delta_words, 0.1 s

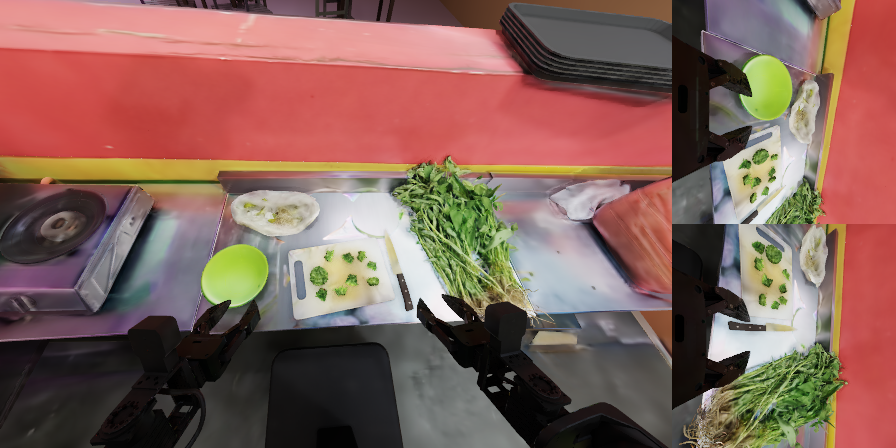R 282 542 92, -10 69 72, 99 -1 15, 59. L -197 536 77, 12 65 75, 99 -17 -2, 60. Camera 640, 5 87 49, 100 -6 0

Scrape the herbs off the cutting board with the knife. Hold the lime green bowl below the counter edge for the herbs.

R left 9 down 4 away 14 tipnear 8 ccw 1 tipright 2 close 21 L left 39 down 1 away 5 tipnear 6 ccw 6 tipright 9 close 24
